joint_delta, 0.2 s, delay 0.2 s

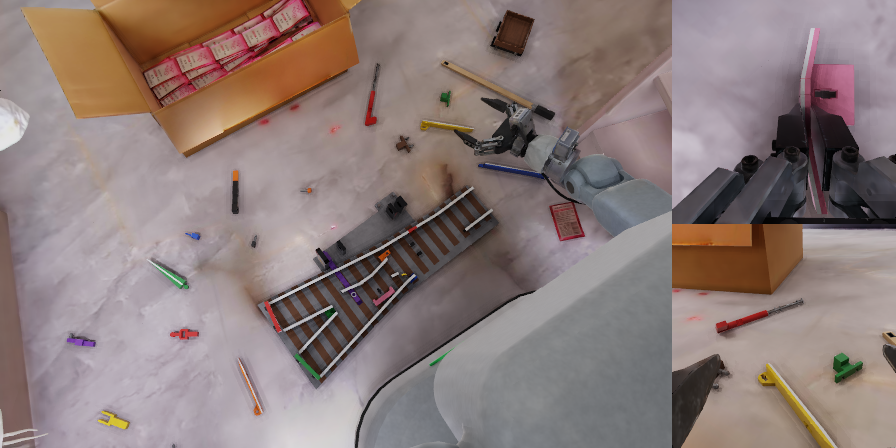R joints -82 72 38 65 16 27 -31, 414 -323 101, 92 28 -27, 29 -96 -1, 101. L joints 61 -13 62 -65 -130 -25 12, 129 706 43, 43 28 -86, 54 -84 0, 6. Camera 151 199 1089, 21 -14 -97, -55 -84 0

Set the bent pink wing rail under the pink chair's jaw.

L499575526368658433470494
